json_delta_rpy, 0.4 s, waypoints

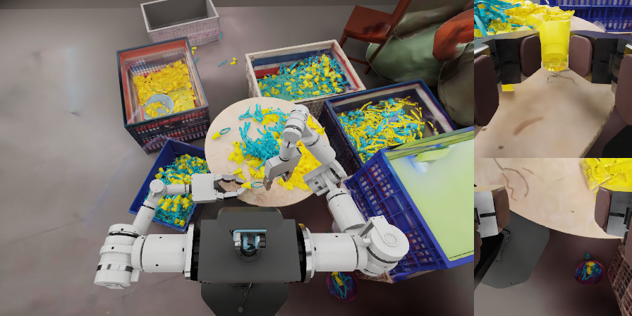R 374 -160 154, -1 0 -100, 40 -92 0, 92. L 399 4 48, 12 -98 -17, -99 -12 0, 28. Camera -102 27 1354, 46 1 -89, 0 -100 -1

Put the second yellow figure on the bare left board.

{"right": {"position": {"x": -3.6, "y": -49.5, "z": 13.1}, "rotation": {"roll": 0.1, "pitch": -0.1, "yaw": 6.1}, "grip": 1.00}, "left": {"position": {"x": 24.6, "y": 10.1, "z": 34.5}, "rotation": {"roll": -3.3, "pitch": -0.1, "yaw": 7.4}}}
